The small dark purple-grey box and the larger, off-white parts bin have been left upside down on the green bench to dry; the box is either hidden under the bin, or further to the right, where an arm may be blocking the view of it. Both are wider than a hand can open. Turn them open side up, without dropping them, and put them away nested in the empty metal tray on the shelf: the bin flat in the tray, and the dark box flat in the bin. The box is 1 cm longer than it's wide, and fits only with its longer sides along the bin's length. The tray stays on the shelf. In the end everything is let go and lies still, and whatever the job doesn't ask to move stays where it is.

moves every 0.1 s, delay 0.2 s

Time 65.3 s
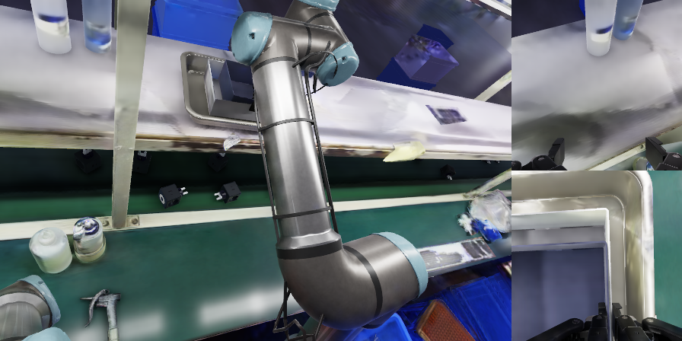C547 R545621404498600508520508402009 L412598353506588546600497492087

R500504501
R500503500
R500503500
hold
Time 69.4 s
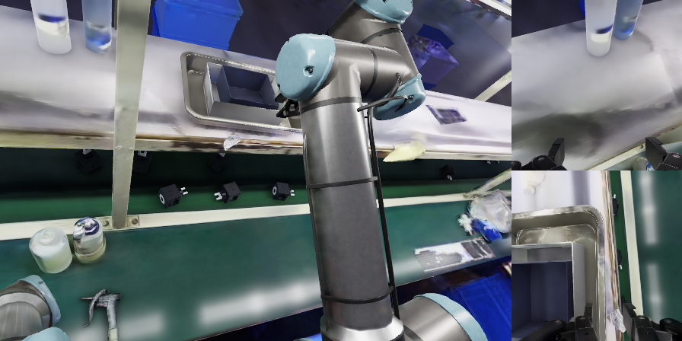C547 R556600384493595529519530407036 L412598353506588546600497492087

R516492473508500502500
R510496484505500501500
R505498492
R503499497
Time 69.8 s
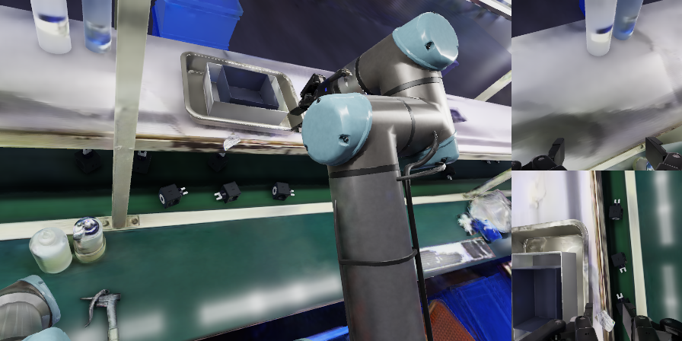C547 R562596372491591540518541411036 L412598353506588546600497492087

hold
hold
hold
hold
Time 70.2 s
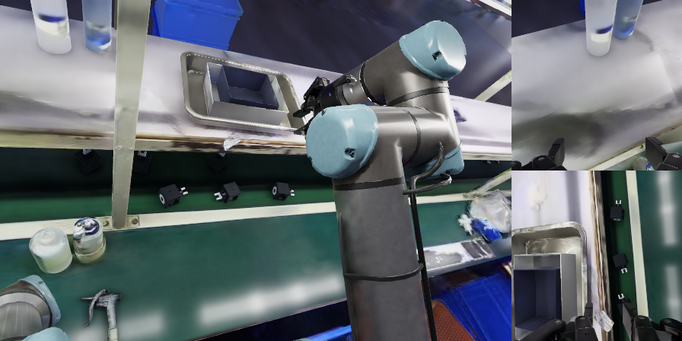C547 R563596371490590542518543411036 L412598353506588546600497492087

hold
hold
hold
hold
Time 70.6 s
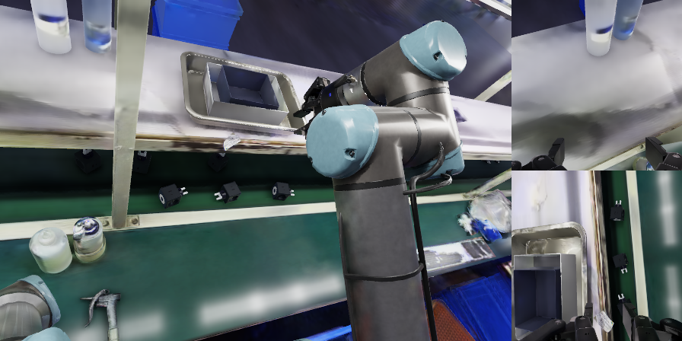C547 R563596371491590542518543411036 L412598353506588546600497492087

hold
hold
hold
hold
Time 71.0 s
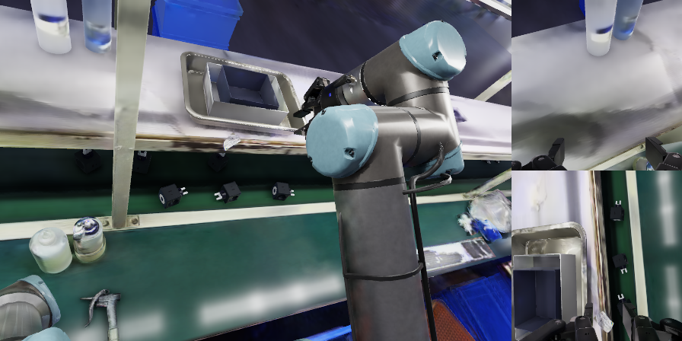C547 R563596371491591541518542411036 L412598353506588546600497492087

hold
hold
hold
hold
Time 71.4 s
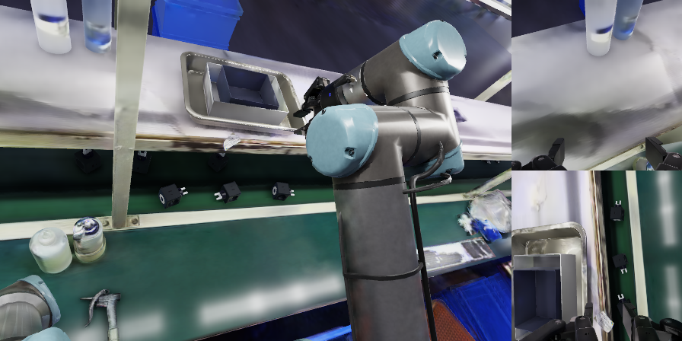C547 R563596371491591541518542411036 L412598353506588546600497492087

done
